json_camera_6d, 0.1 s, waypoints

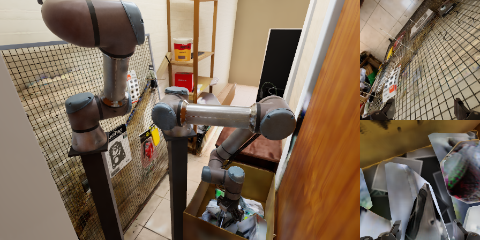R 258 515 1010, 1 88 47, -71 -33 63, 78. L -460 -440 1045, -14 55 83, -96 13 -25, 87. Camera 720, 0 -89 -46
{"right": {"position": [0.258, 0.515, 1.010], "rotation": [-0.707, 0.333, -0.624, -0.707, -0.326, 0.627], "gripper": 0.078}, "left": {"position": [-0.460, -0.440, 1.045], "rotation": [0.242, 0.828, -0.506, -0.960, 0.128, -0.248], "gripper": 0.087}}

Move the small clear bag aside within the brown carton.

{"right": {"position": [0.257, 0.522, 1.013], "rotation": [-0.702, 0.335, -0.628, -0.712, -0.325, 0.623], "gripper": 0.077}, "left": {"position": [-0.460, -0.440, 1.045], "rotation": [0.242, 0.828, -0.506, -0.960, 0.128, -0.248], "gripper": 0.087}}
